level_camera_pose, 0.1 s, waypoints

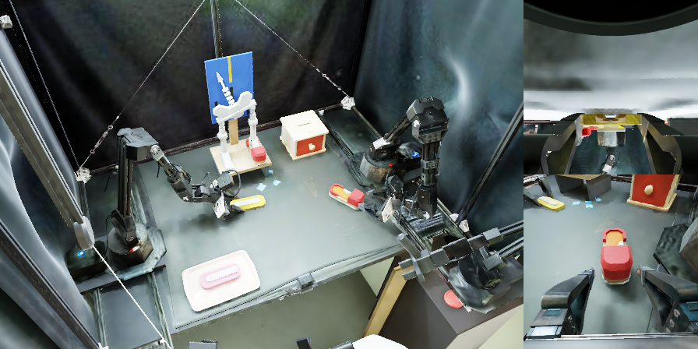R 362 1098 909, -75 36 56, 60 1 80, 60. L -84 1144 923, 79 57 22, -27 1 96, 51. Camera 1153, 0 73 68, 100 0 0
R591774477425536556560501580060 L479786481579557522473501596051

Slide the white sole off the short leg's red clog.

R587778480426537557562502579059 L478787481578559523471501596038
